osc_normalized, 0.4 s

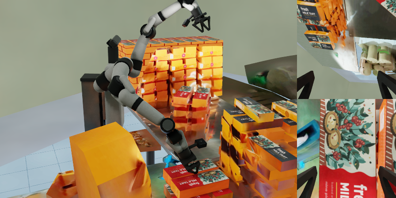R 447 -493 205, 37 35 -86, 43 -89 -17, 89. L 561 152 738, 49 -9 -87, -28 93 -25, 89. Base. Camera 305 -1806 1009, -4 94 -34, 100 4 0

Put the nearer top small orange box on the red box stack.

[-0.003, 0.022, -0.066, -0.010, -0.008, -0.007, -0.98, 0.000, 0.000, 0.000, 0.000, 0.000, 0.000, -0.98, 0.000, 0.000, 0.000]
